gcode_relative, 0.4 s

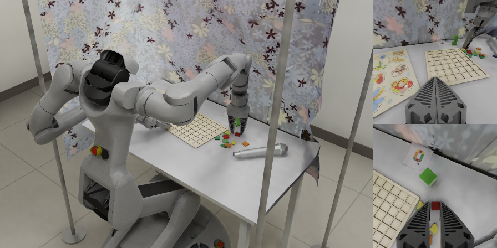R 624 -87 19, 13 6 -99, 38 -92 -1, 32. L 451 194 19, 75 -25 -61, -32 -95 0, 0. Camera -855 -990 1234, 64 52 -56, 63 -77 0

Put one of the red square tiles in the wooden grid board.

T1 G91 G1 X-1.4 Y0.4 Z-0.4 A0.0 B0.0 C0.0 S33.5
